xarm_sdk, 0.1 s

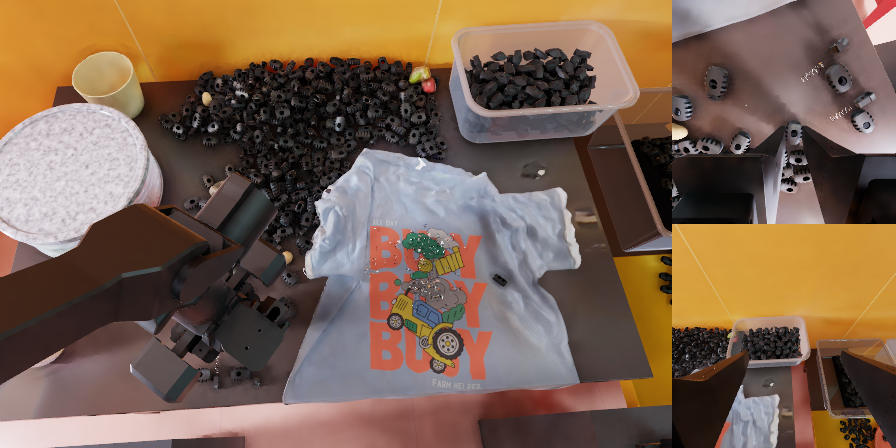R 355 -314 295, 78 0 -62, -2 -100 -2, 86. L 191 180 15, 0 0 -100, -79 62 0, 13. Camera 65 55 564, 42 -3 -91, -6 -100 0
right.set_servo_cartesian([354.7, -313.9, 294.6, -178.5, -51.5, -2.2])
right.set_gripper_position(850)
left.set_servo_cartesian([190.8, 179.6, 14.6, -179.9, 0.2, -128.3])
left.set_gripper_position(130)

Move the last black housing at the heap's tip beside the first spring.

right.set_servo_cartesian([354.8, -313.8, 294.8, -178.5, -51.5, -2.2])
left.set_servo_cartesian([190.6, 179.7, 25.5, -179.9, 0.2, -128.3])
left.set_gripper_position(69)
